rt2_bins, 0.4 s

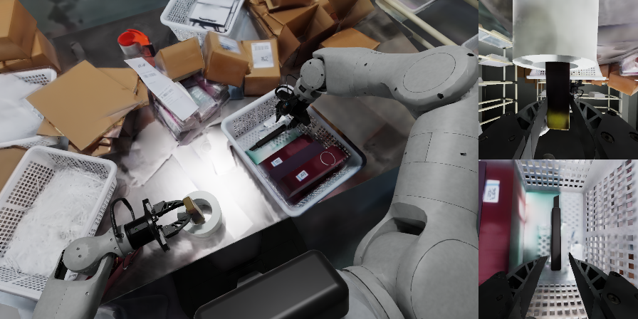R 467 -318 62, 4 29 -96, 97 21 10, 43. L 292 77 149, 9 -98 -20, 99 10 -3, 36. Camera 117 6 808, 36 -16 -92, -41 -91 0

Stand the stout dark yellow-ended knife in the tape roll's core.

0 128 128 128 128 128 128 119 128 129 115 127 130 128 89
